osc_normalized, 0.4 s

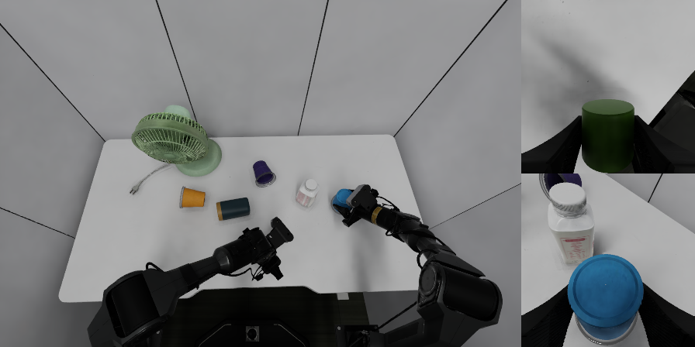R 407 -305 94, 61 44 -65, 68 -72 15, 61. L 234 -46 75, 9 -12 -99, -81 -59 0, 51. Camera 79 -19 885, 47 -2 -88, -1 -100 2

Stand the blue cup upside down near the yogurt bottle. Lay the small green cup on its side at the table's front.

[0.042, -0.037, -0.136, 0.117, 0.050, -0.062, -0.20, -0.015, -0.041, -0.123, -0.006, -0.002, -0.085, 0.01]
